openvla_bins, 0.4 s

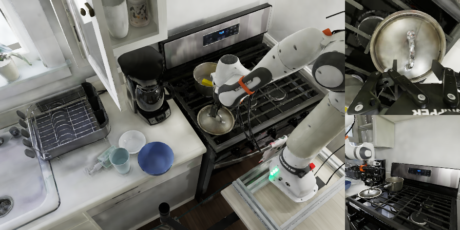R 225 -19 1331, 0 60 80, -52 68 -51, 69. Camera 1180, 0 -59 -81

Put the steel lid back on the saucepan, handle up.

128 134 137 128 128 127 82
